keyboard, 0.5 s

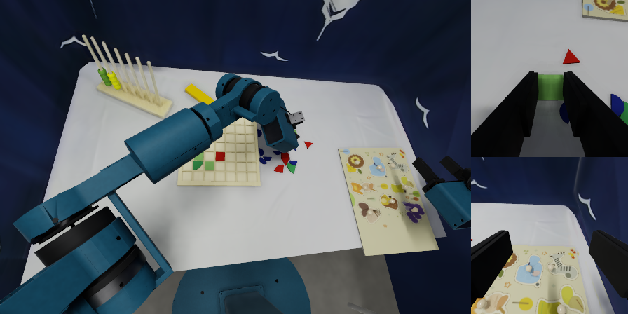R 541 455 189, -10 37 92, 99 1 10, 72. L 230 544 301, 67 73 15, 22 0 -98, 23. Camera 583, 11 92 37, 99 -12 0

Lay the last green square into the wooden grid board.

L> a81 r1 s8 k1 e5 x2
